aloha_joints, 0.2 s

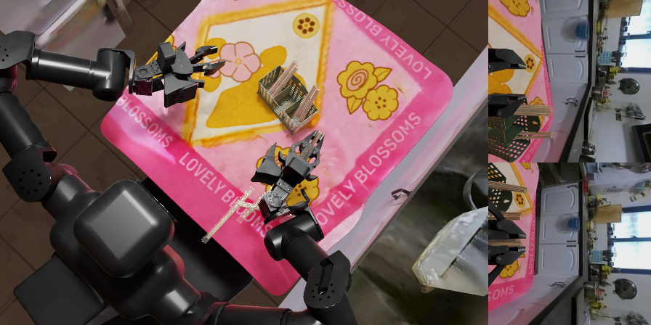R joints -128 -40 161 -136 -98 -48 -61, 513 -146 308, 97 13 -19, 13 -99 -2, 9. L joints -100 78 -128 -127 82 -13 27, 519 210 237, 90 -37 -21, -37 -93 4, 36. Camera 196 -193 1473, 12 12 -99, 68 -74 0
[-1.744, 1.361, -2.243, -2.219, 1.434, -0.226, 0.470, 0.34, -2.236, -0.694, 2.803, -2.375, -1.712, -0.838, -1.071, 0.09]

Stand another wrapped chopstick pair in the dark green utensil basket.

[-1.744, 1.361, -2.243, -2.219, 1.434, -0.226, 0.470, 0.34, -2.207, -0.690, 2.788, -2.308, -1.674, -0.864, -0.998, 0.00]
